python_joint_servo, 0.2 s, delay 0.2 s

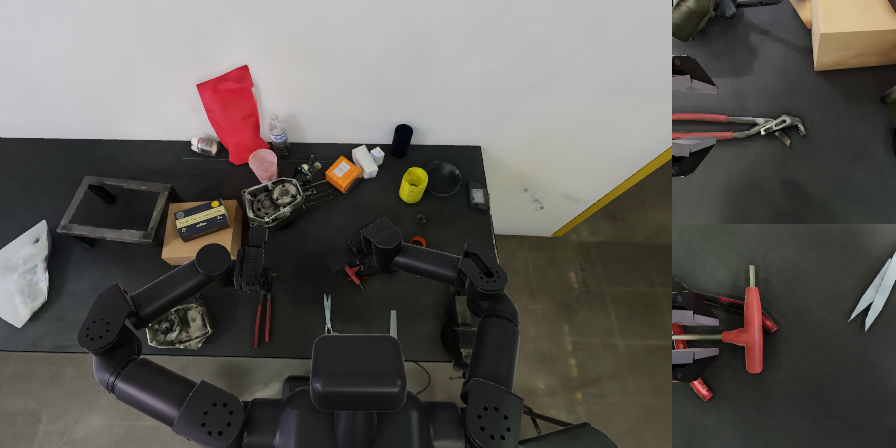R joints -75 -22 99 -88 3 31 74, 451 -43 28, -6 0 -100, 81 58 -5, 22. L joints -79 68 -91 -118 162 40 87, 338 273 127, -1 14 -99, 0 -99 -14, 43. Camera 61 30 1219, 41 1 -91, 2 -100 0
right.servo_j([-1.316, -0.392, 1.734, -1.531, 0.051, 0.545, 1.284])
right.gripper.move(0.022)
left.servo_j([-1.378, 1.194, -1.596, -2.053, 2.833, 0.694, 1.519])
left.gripper.move(0.043)

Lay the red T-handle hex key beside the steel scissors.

right.servo_j([-1.309, -0.384, 1.737, -1.517, 0.053, 0.544, 1.281])
right.gripper.move(0.000)
